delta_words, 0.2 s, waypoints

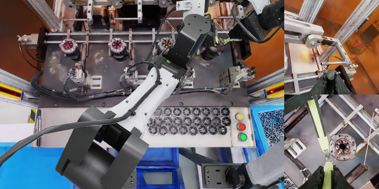R 268 429 290, -36 91 19, 70 13 71, 14. L 188 420 331, 55 24 80, 77 -52 -37, 10. Camera 636, -2 97 23, 100 2 0

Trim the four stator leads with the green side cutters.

R right 1 up 2 away 1 tipaway 1 close 7 L left 1 up 4 away 1 tipright 1 close 10
